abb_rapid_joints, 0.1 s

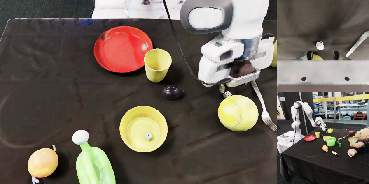R joints 27 7 -9 -145 -52 182 96, 469 231 47, 44 16 -89, -34 94 0, 47. Camera 738 -35 533, -45 0 -89, 0 100 0
MoveAbsJ [27.0,6.8,-8.9,-144.7,-51.6,182.0,95.8], vmax, fine, tool0;
g_MoveTo 46.9;

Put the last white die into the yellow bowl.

MoveAbsJ [30.5,10.4,-13.3,-142.1,-57.0,183.7,101.4], vmax, fine, tool0;
g_MoveTo 48.3;
